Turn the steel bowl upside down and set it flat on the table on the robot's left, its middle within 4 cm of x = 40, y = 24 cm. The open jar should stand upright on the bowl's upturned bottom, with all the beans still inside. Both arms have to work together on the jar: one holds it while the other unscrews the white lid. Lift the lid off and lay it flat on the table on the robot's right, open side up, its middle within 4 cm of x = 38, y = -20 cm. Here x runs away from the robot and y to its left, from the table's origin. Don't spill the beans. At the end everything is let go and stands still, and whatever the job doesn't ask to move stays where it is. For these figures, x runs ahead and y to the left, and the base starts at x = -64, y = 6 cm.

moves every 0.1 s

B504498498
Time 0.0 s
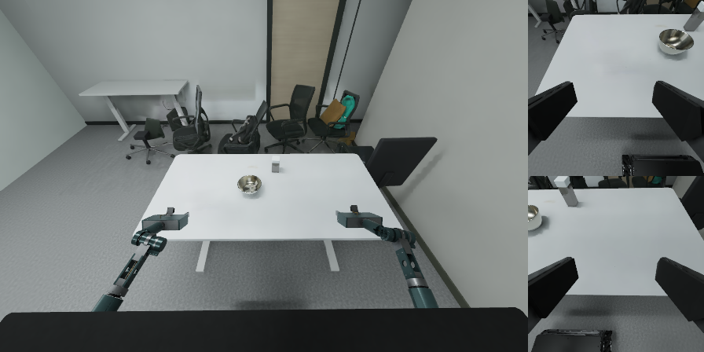C545 R599690374498568574600502502080e605645234 L394689369498567574600501502080e392645230 E500545

R498501499 B509495498
R497501498 B513493498
R498500499 B516491497
B517490497
R498501499 B517490497
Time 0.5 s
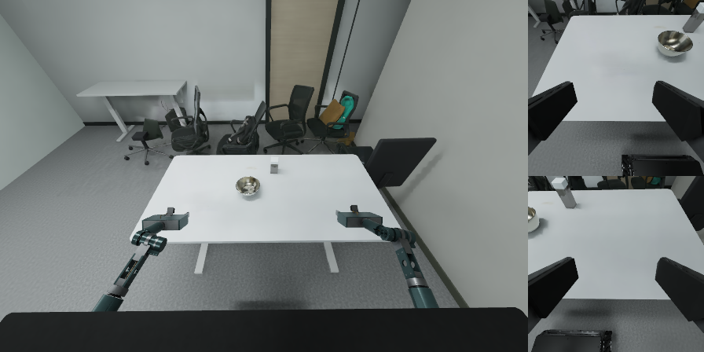C545 R599690374498567574600502502080e605645234 L394689369498567574600501502080e392645229 E500545

B517490497
B517490497
B517490497
B517490497
B517490497
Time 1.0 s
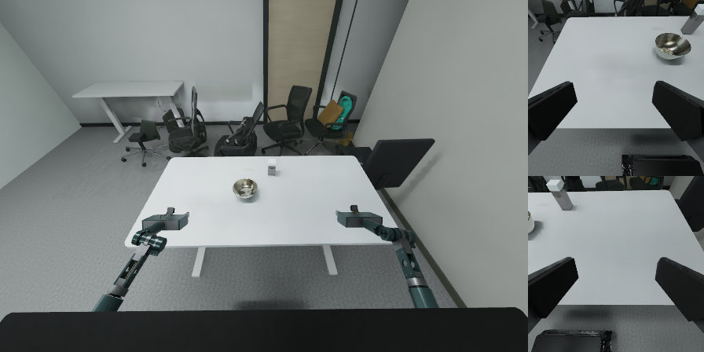C545 R599690374498567574600502502080e605645234 L394689369498567574600501502080e392645229 E500545

B517490497
B517490498
B517490498
B517490497
B517490497
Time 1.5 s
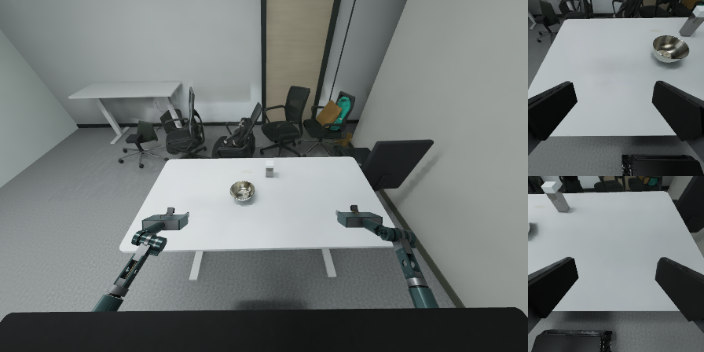C545 R599690374498567574600502502080e605645234 L394689369498567574600501502080e392645229 E500545

B517490497
B517490497
B517490497
B517490497
B517490497
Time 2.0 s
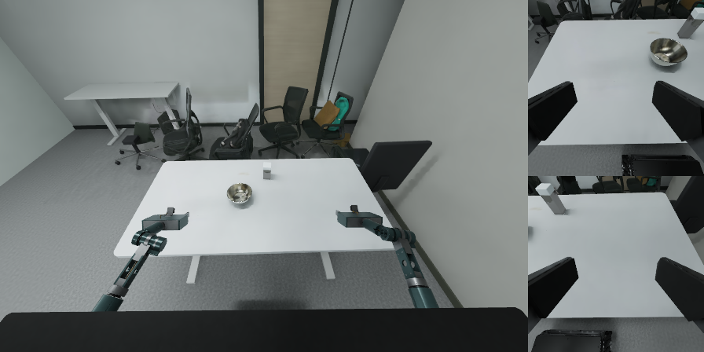C545 R599690374498567574600502502080e605645234 L394689369498567574600501502080e392645229 E500545

B517490497
B517490497
B517490498
B517490497
B517490497
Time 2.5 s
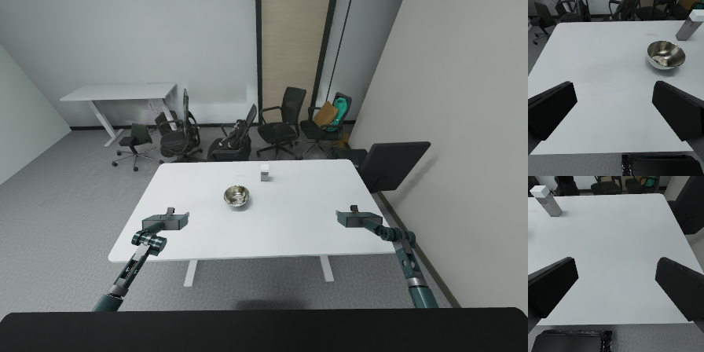C545 R599690374498567574600502502080e605645234 L394689369498567574600501502080e391645229 E500545

B517490497
B517490497
B517491497
B517491497
B517490497
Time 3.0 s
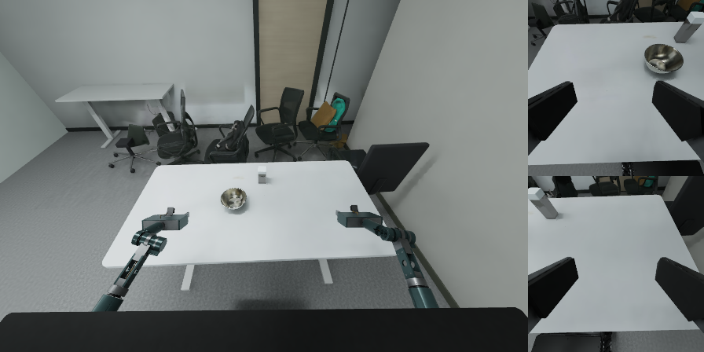C545 R599690374498567574600502502080e605645234 L394689369498567574600501502080e392645229 E500545

B517490497
B517490497
B517490497
B517490498
B517490498
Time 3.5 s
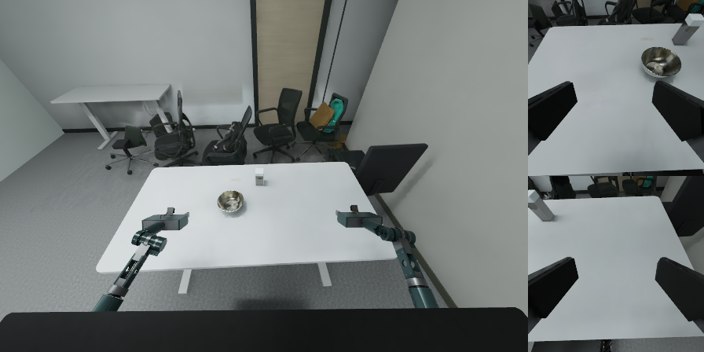C545 R599690374498567574600502502080e605645234 L394689369498567574600501502080e392645229 E500545

B517490497
B517490497
B517490497
B517490497
B517490497
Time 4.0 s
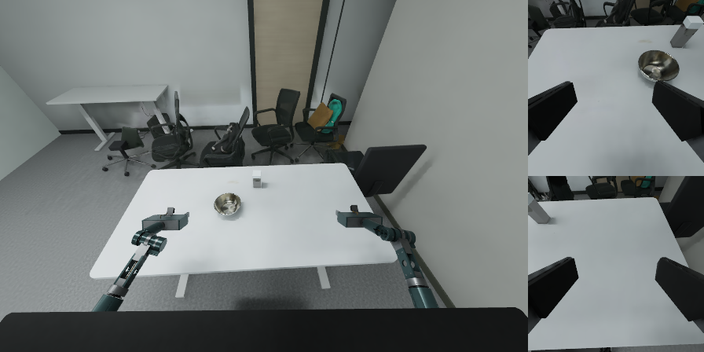C545 R599690374498567574600502502080e605645234 L394689369498567574600501502080e392645229 E500545

B517490497
B517490497
B517490497
B517490497
B517490497
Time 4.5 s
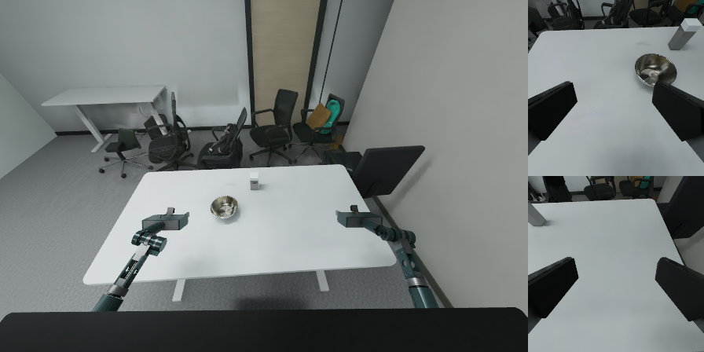C545 R599690374498567574600502502080e605645234 L394689369498567574600501502080e392645229 E500545

B517490498
B517490497
B517490497
B517490497
B517490497
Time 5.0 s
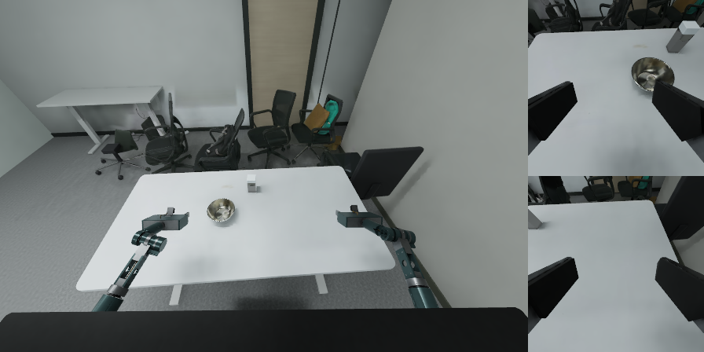C545 R599690374498567574600502502080e605645234 L394689369498567574600501502080e392645229 E500545

B517490497
B517490497
B517490498
B517490497
B517490497
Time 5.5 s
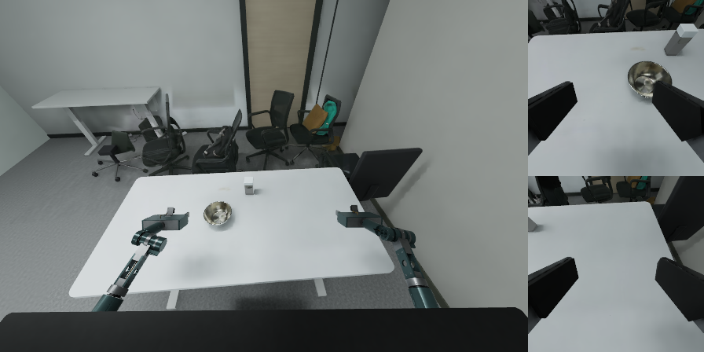C545 R599690374498567574600502502080e605645234 L394689369498567574600501502080e391645229 E500545

B517491497
B517491497
B517491497
B517490497
B517490497
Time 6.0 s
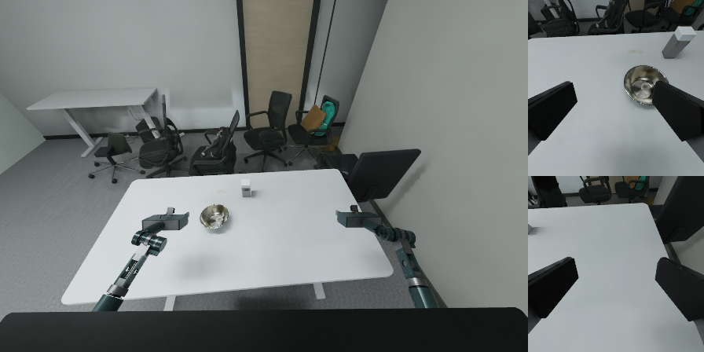C545 R599690374498567574600502502080e605645234 L394689369498567574600501502080e391645229 E500545

B517490498
B517490497
B517490497
B517490497
B517490497
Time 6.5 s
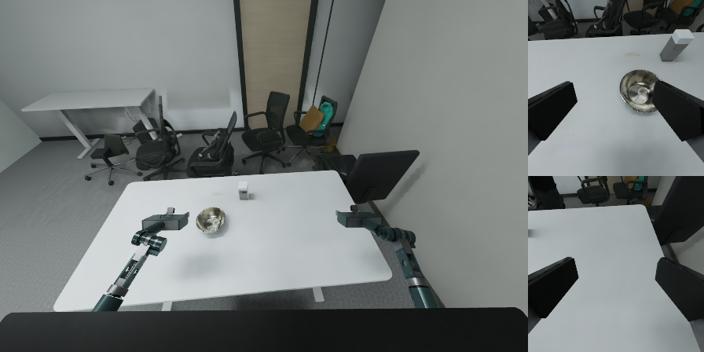C545 R599690374498567574600502502080e605645234 L394689369498567574600501502080e392645229 E500545

B517490497
B517490497
B517490497
B517490498
B517490498
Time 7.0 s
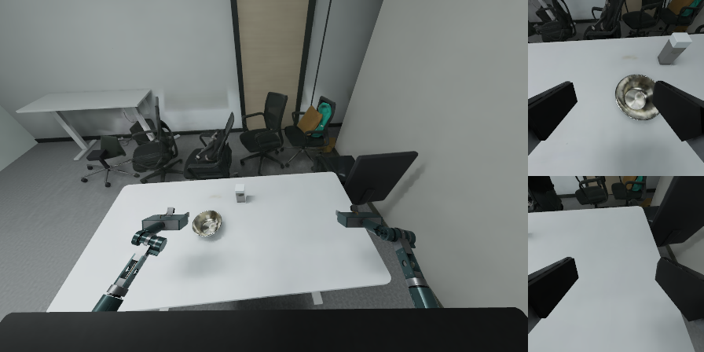C545 R599690374498567574600502502080e605645234 L394689369498567574600501502080e392645229 E500545

B517490497
B517490497
B517490497
B517490497
B517490497
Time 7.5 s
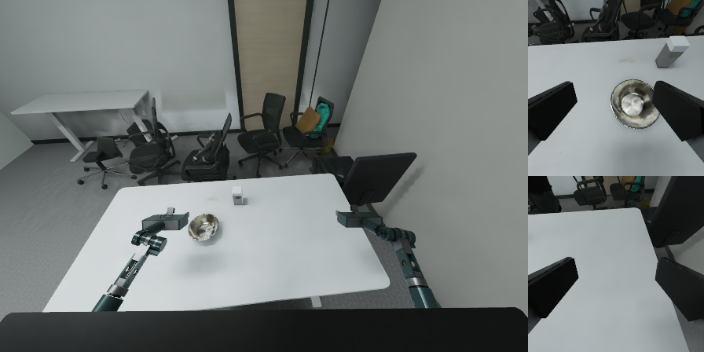C545 R599690374498567574600502502080e605645234 L394689369498567574600501502080e392645229 E500545

B517490497
B517490497
B517490497
B517491497
B517491497
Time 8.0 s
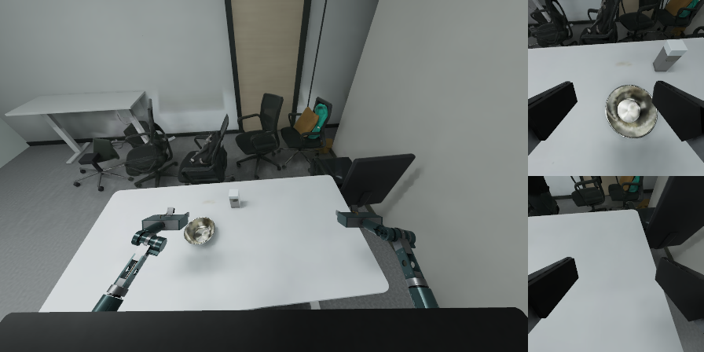C545 R599690374498567574600502502080e605645234 L394689369498567574600501502080e392645229 E500545

B517491497
B517490498
B517490497
B518490497
B518490497
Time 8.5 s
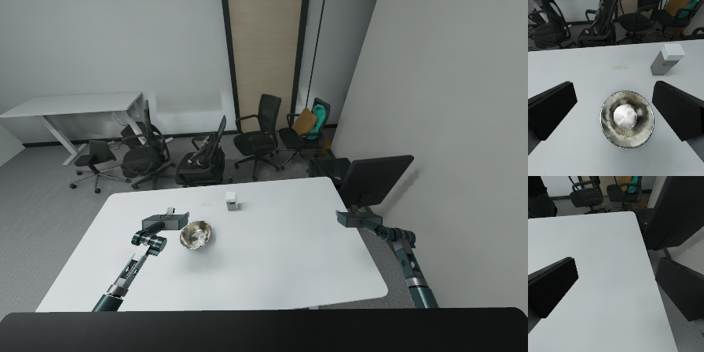C545 R599690374498567574600502502080e605645234 L394689369498567574600501502080e392645229 E500545

B517490497
B517490497
B517490497
B517490497
B517490498
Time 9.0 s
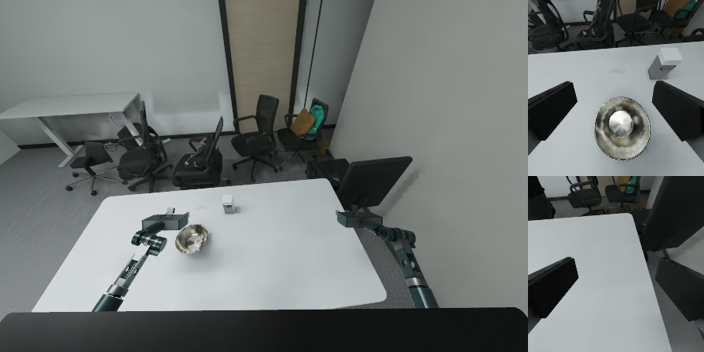C545 R599690374498567574600502502080e605645234 L394689369498567574600501502080e392645229 E500545

B517490498
B517490497
B517490497
B517490497
B517490497
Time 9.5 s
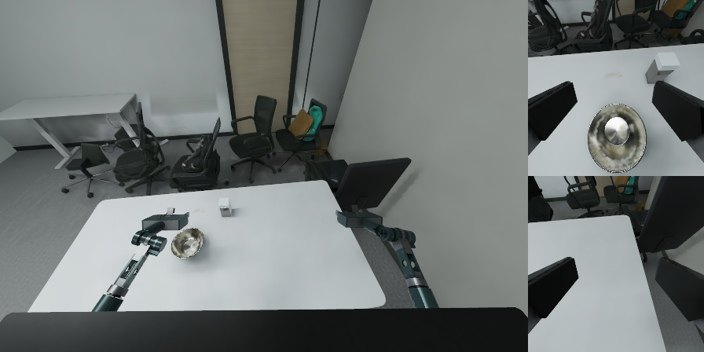C545 R599690374498567574600502502080e605645234 L394689369498567574600501502080e391645229 E500545

B513493498
B509495499
B505497499
hold
hold
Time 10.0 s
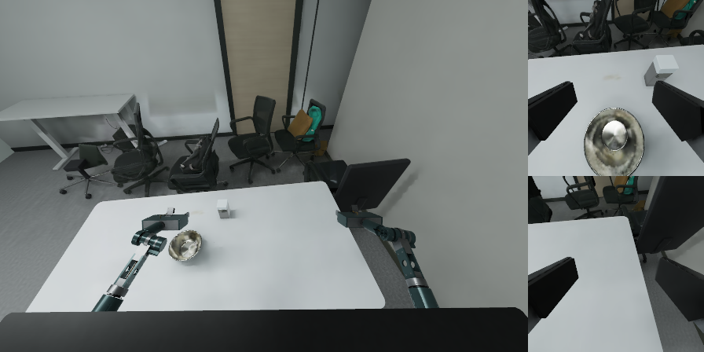C545 R599690374498567574600502502080e605645234 L394689369498567574600501502080e391645230 E500545

hold
hold
R500499500 L497497499497501499470
R500498500 L494495497495502498470
R500495500 L487489496490504497490
R500493500 L483486493485506496500
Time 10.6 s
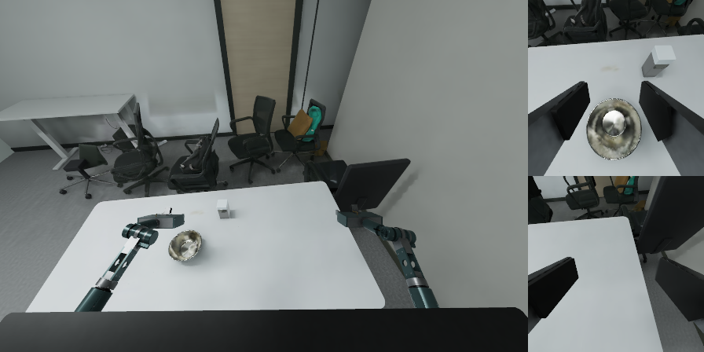C545 R599689374497568574600502502080e605645234 L392688366505576564600495498052e381642235 E500545

R500490500 L476478491480508494500
R500488500 L469473489475509493500
R500488501 L466469493476509494500
R500488500 L466470492476510493500
R501489500 L471473494479508493500
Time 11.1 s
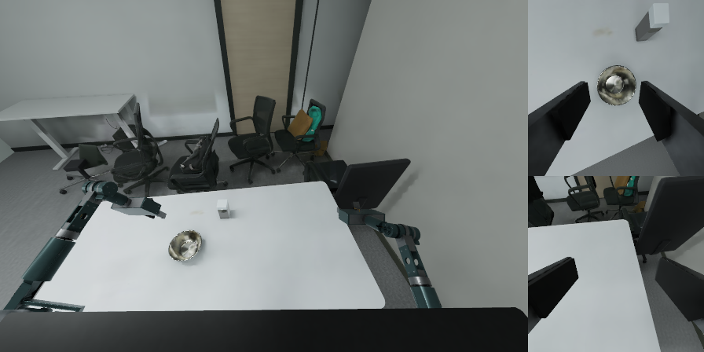C545 R599684374497568574600502502080e605645235 L377676358526594520596477486051e358628260 E500545

R501491501 L473477494481506495500
R500493500 L480482496485506496500
R500493500 L485485498488505496500
R500495500 L490490498492503498500
R500497500 L494493500496501499500
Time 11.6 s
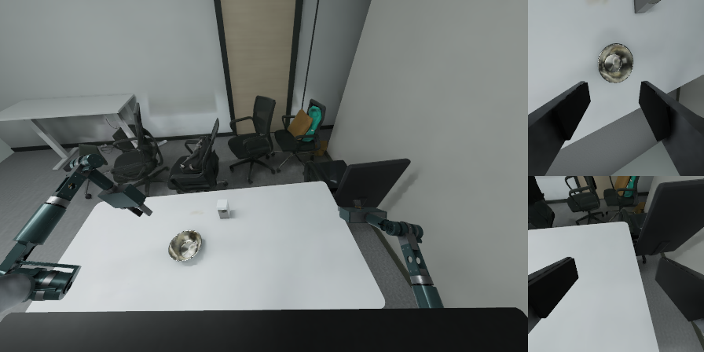C545 R599680374497568574600502502080e605645235 L369668356533594495593467485051e352615275 E500545

L498498499
hold
hold
hold
R500507500e500507500 L500507500e500506501
R501514500e500514500 L500514500e500513501
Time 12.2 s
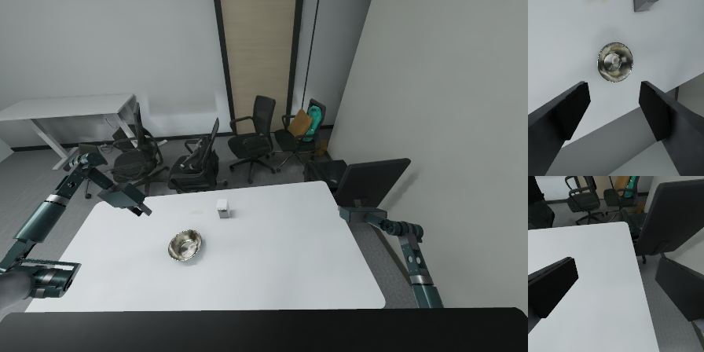C545 R599680374497567574600502502080e605645235 L368668356534594495593466485051e352615276 E500545

R500518500e500518500 L500517501e500517501
R500518500e500518500 L500517500e500517501
R500518500e500518500 L500518500e500518500
R500518500e500518500 L500518500e500518501
R500518500e500518500 L500518500e500518501
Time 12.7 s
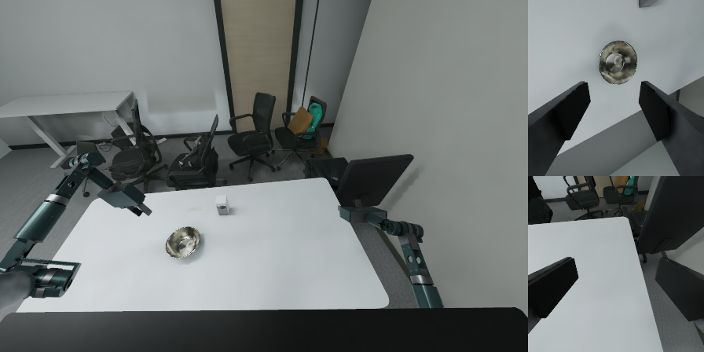C545 R599680374497567574600502502080e605645235 L368668356534594495593466485051e352614276 E500545

R500517500e500518500 L500518500e500517500
R500517500e500518500 L500518500e500517501
R500518500e500518500 L500518500e500518501
R500518500e500518500 L500518500e500518501
R500518500e500517500 L500518500e500517501
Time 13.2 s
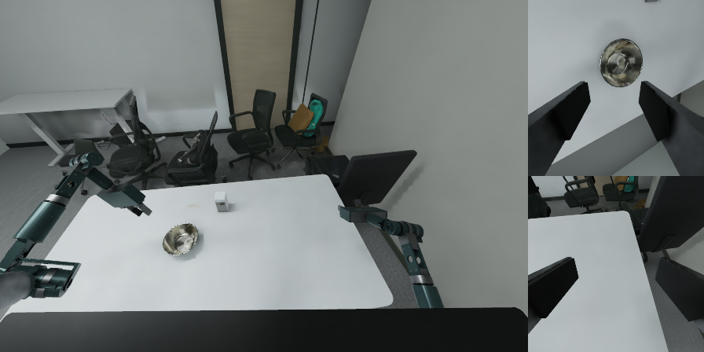C545 R599680374497567574600502502080e605645235 L368668356534594495593466485051e352614276 E500545

R500518500e501517500 L500518500e500517501
R500518500e501518500 L500517500e500518501
R501517500e500518500 L500518500e500518501
R501517500e500518500 L500518500e500518501
R500518500e500518500 L500518500e500517501
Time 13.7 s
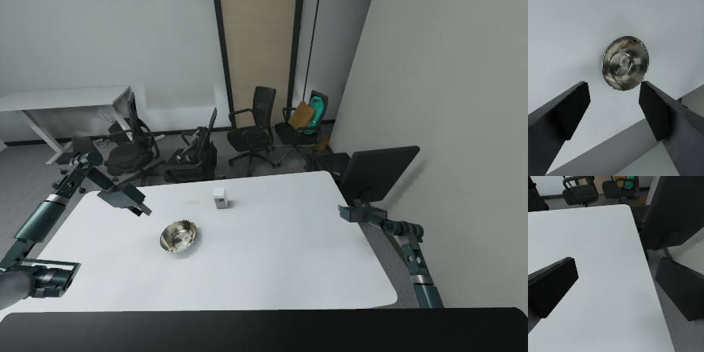C545 R599680374497567574600502502080e606645235 L368668356534594494593466485051e352614276 E500545

R500518500e500518500 L500518500e500517501
R500518500e500518500 L500517500e500517501
R500518500e500518500 L500518501e500518501
R500517500e500518500 L500518500e501517501
R500517500e500517500 L500518500e500518500
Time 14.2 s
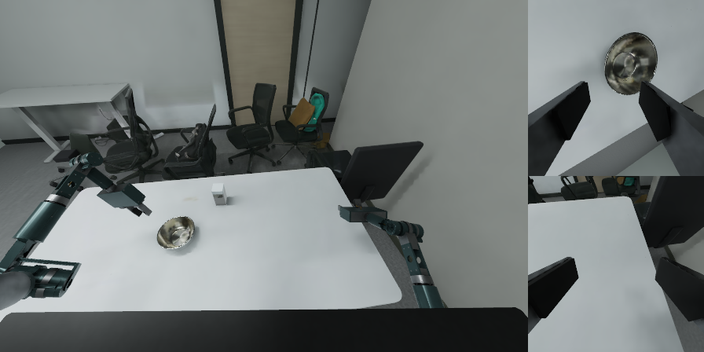C545 R599680374497567574600502502080e606645235 L368668355534594494593466485051e352614276 E500545

R500518500e500518500 L501518500e500517501
R500518500e500518500 L500518500e500518500
R500518500e500518500 L500518500e500518501
R501517500e500518500 L500517500e500518501
R501517499e500518499 L500517500e500517501
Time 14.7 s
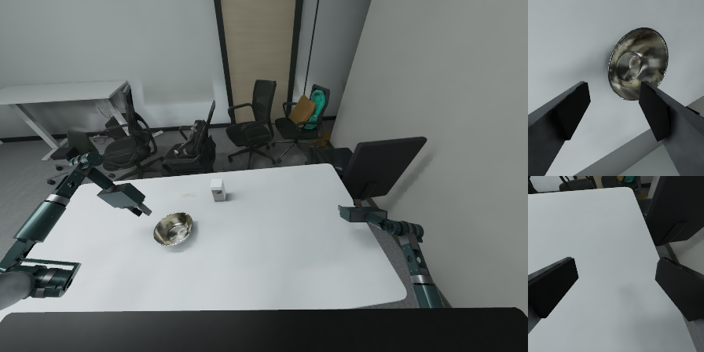C545 R599680374498567574600502502080e606645235 L368668355534594494593466485051e352614276 E500545

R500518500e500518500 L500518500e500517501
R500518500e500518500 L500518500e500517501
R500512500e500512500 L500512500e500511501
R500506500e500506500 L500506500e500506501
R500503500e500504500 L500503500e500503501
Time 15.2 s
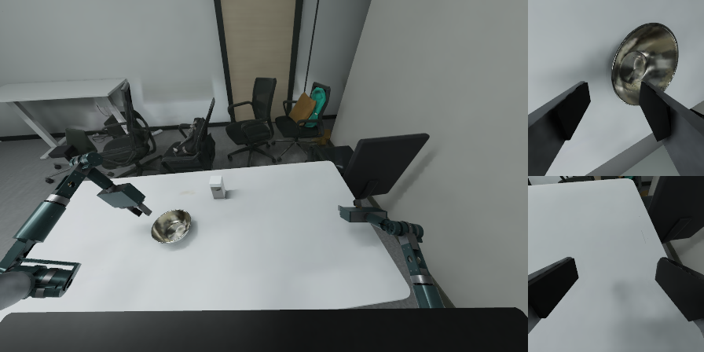C545 R599680374498567574600502501080e606645235 L368668356534594494593466485051e352615276 E500545

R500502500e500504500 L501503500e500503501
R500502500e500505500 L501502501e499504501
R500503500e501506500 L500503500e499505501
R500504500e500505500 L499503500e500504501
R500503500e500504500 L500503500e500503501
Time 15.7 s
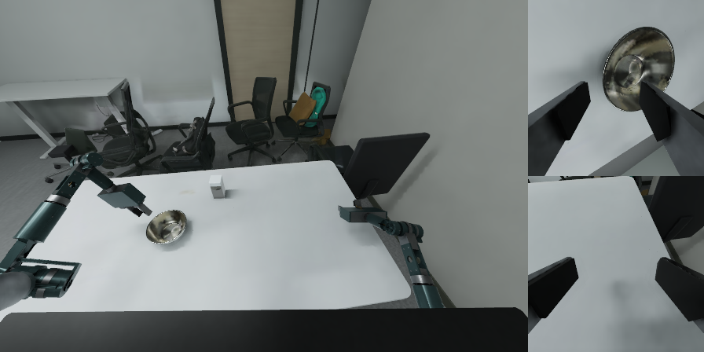C545 R599680374498568574600502502080e605645235 L368668356534594494593466485051e352615276 E500545

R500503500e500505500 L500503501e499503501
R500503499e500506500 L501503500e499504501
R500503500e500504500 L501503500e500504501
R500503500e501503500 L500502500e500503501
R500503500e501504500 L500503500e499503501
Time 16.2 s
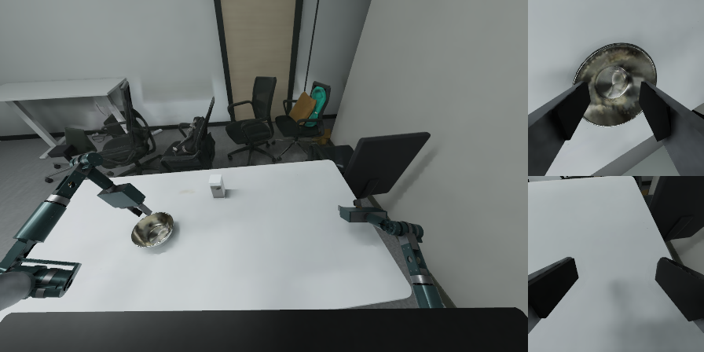C545 R599680374498567574600502501080e605645235 L368668356534594494593466485051e352615276 E500545

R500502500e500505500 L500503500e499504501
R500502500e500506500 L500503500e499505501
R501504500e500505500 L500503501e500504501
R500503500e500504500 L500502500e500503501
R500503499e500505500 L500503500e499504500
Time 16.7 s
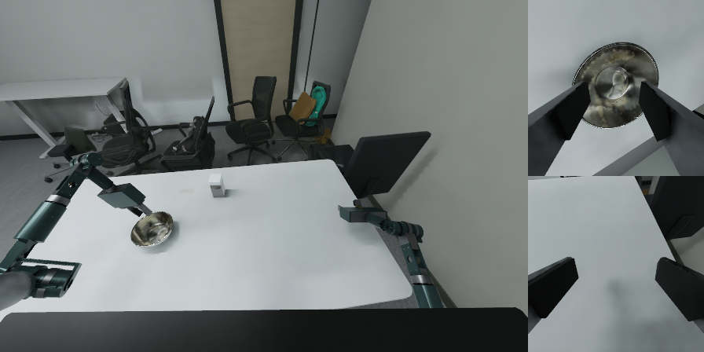C545 R599680374498567574600502502080e605645235 L368668355534594494593466485051e352614276 E500545

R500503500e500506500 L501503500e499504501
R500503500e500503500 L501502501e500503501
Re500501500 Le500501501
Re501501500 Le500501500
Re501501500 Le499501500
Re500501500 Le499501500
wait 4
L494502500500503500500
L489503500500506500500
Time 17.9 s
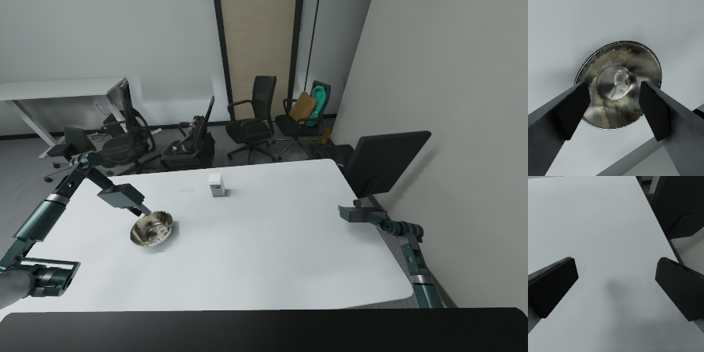C545 R599680374498567574600502502080e605645235 L367668355534594493592466482051e352613277 E500545

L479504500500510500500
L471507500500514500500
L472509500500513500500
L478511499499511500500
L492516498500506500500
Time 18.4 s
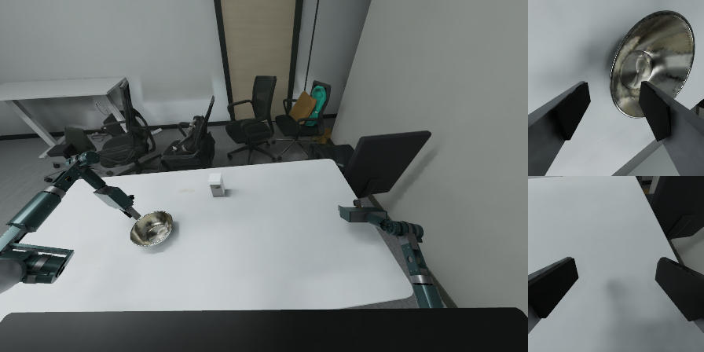C545 R599680374498567574600502502080e605645235 L355672355532594486586465462051e349606282 E500545

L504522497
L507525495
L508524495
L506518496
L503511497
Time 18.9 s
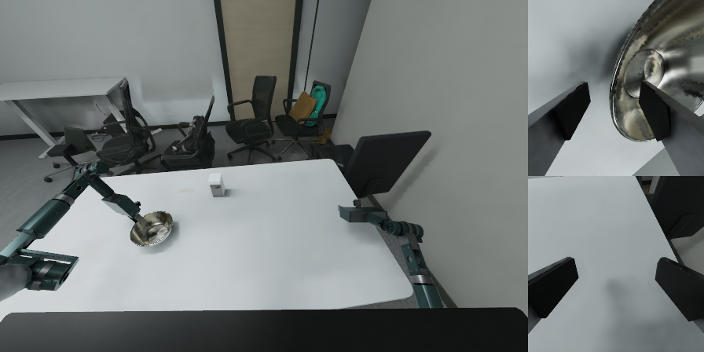C545 R599680374498567574600502502080e605645235 L358683354532594487586466462051e351610280 E500545

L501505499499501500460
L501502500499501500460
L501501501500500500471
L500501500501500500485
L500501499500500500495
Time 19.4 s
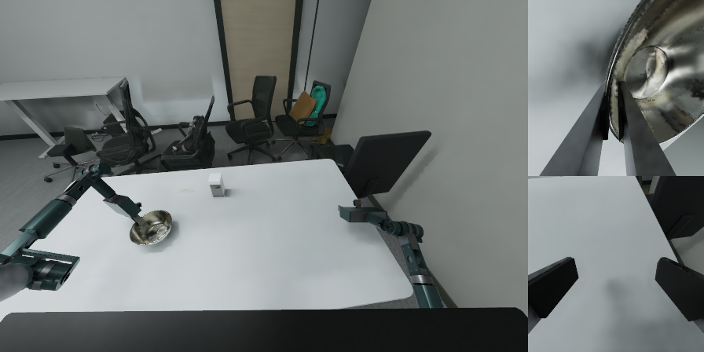C545 R599680374498567574600502502080e605645235 L358685353531594486586466461006e351610281 E500545

L500501499500500500495
L500500501500500500495
hold
hold
hold
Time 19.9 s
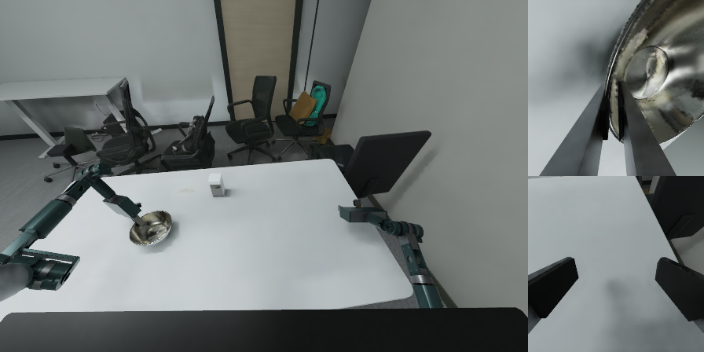C545 R599680374498567574600502502080e605645235 L358685353531594485586466462006e351610280 E500545

hold
L500494500501500501495
L500488500
L499478502503500506495
L498470504506500512495
L497470506511501519495
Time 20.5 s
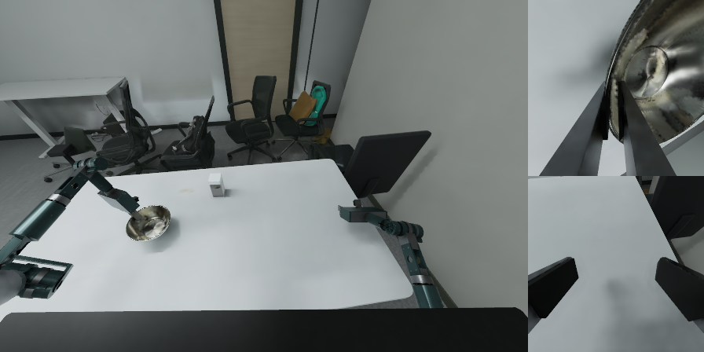C545 R599680374498567574600502502080e605645235 L357673355518598493589481459006e349611276 E500545

L496468509515502526495
L496472508516502529495
L497474509517503530495
L498478509517503531495
L498479509517502532495
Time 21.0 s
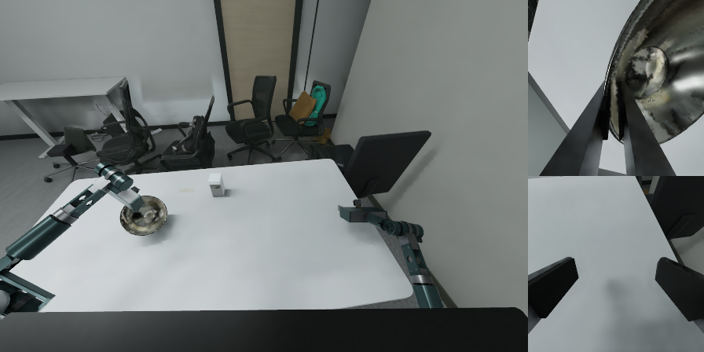C545 R599680374498567574600502502080e606645235 L354658361461589524580546462006e346614270 E500545

L499482509517502532495
L499484510517503531495
L500486509517503531495
L499486510518502533495
L499492510517502532495
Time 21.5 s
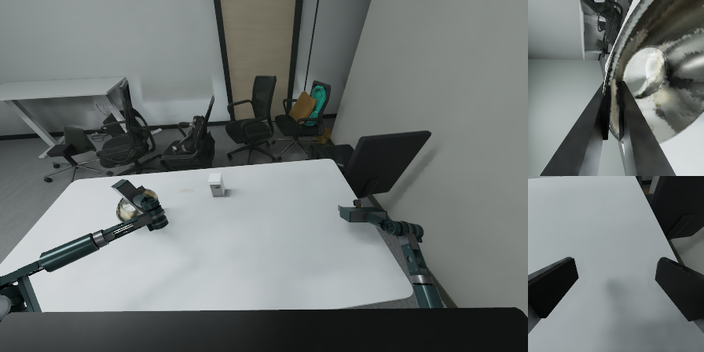C545 R599680374498567574600502502080e606645235 L352648367421537549534593485006e350618271 E500545

L499496510516502531495e522519499
L499505507514502527495e526523496
L500513505511501522495
L499520504507500515495
L500523503505500510495e525516498
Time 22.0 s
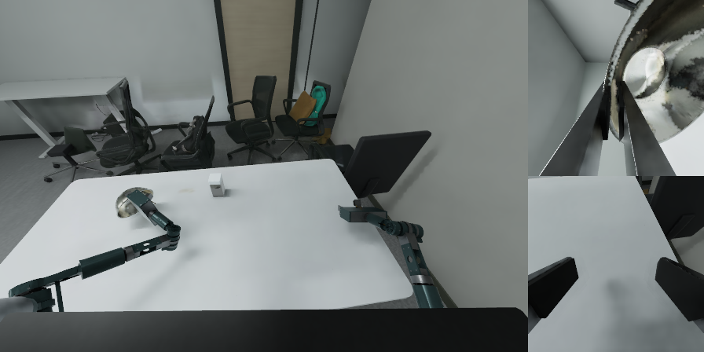C545 R599680374498567574600502502080e606645235 L351652370416490554492600506006e360625271 E500545

L500517502502500505495e519515493
L500514499
L500507499
hold
hold
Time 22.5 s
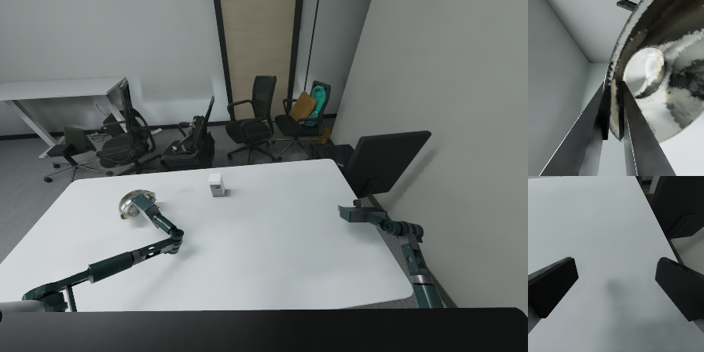C545 R599680374498567574600502502080e606645235 L351656370417488554490599507006e365629270 E500545

hold
L503501498
L506502496
L511504493500501498495
L515506490498501497495
L517510489496500495514e509512485
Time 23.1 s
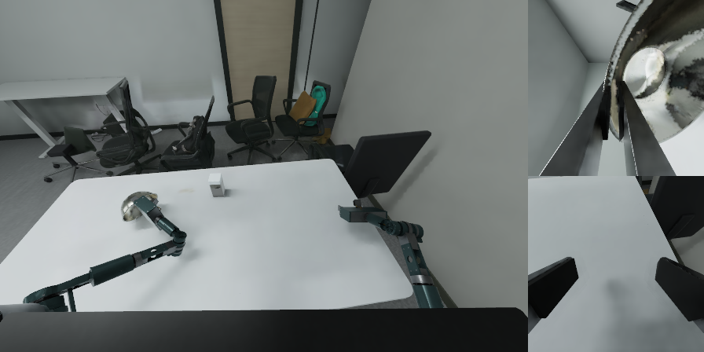C545 R599680374498567574600502502080e606645235 L356657367417491554493600506010e366630268 E500545

L518513488495500493507e510513484
L517516486495500491504
L518517488494500490500
L518519488492500489510
L518521489491500487508
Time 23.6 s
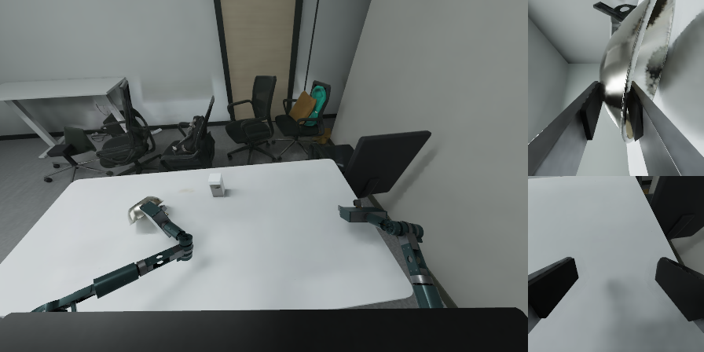C545 R599680374498567574600502502080e606645235 L366666361417513554512599494027e370635261 E500545

L515522490491500486519
L512522492491500485515
L510523493489500484527
L507521495489500484523
L507519495489500483519
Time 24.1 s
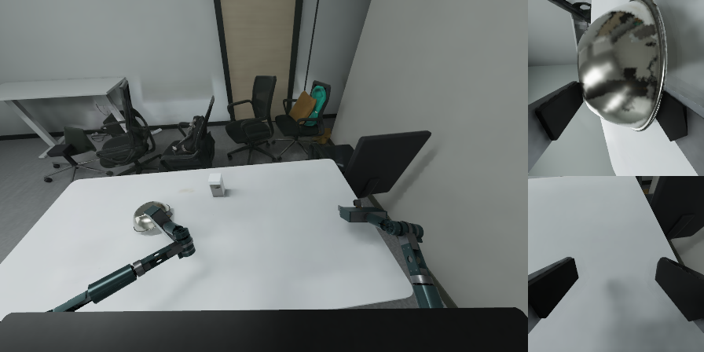C545 R599680374498567574600502502080e606645235 L372679357427548548541588474072e371637257 E500545

L508518495489500483513
L508513495489500483500e503503494
L508507495489500483500e503502496
L510499493492500487500
L511492493495500492500
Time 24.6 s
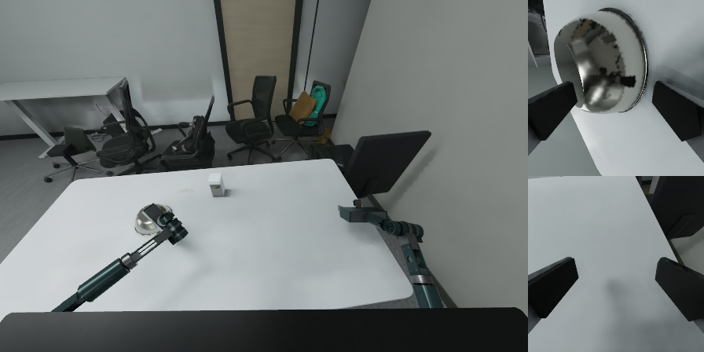C545 R599680374498567574600502502080e606645235 L377683353444575536562567459080e372637256 E500545

L512486492497500495500
L514481492
L511485495
L508490497
L504495498
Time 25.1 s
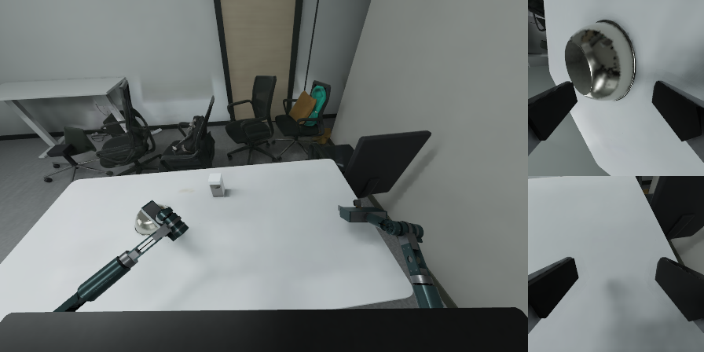C545 R599680374498567574600502502080e606645235 L382676350447577535565564458080e373638256 E500545

hold
hold
hold
L504501502502500498500
L508501503504499496500
L517502507509498493500
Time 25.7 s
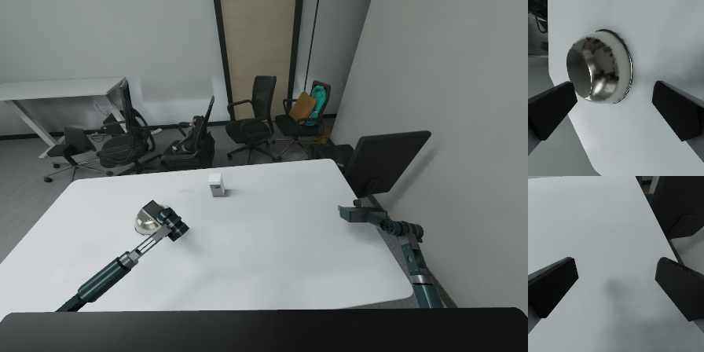C545 R599680374498567574600502502080e606645235 L384676351449577537567563460080e374638256 E500545

L526504511513498490500
L536506514518497485500
L541506518522497482500
L543507522523497482500
L544508523522496482500
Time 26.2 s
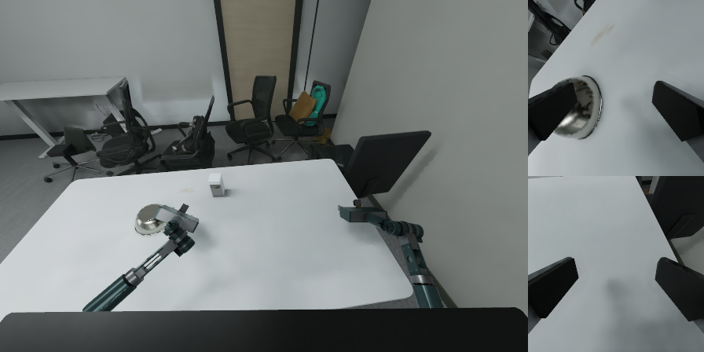C545 R599680374498567574600502502080e606645235 L406677364469568567587549490080e381643245 E500545

L544508525522496481500
L544508527522497481500
L541508528522497483500
L538508529521496484500
L532508526517497485500
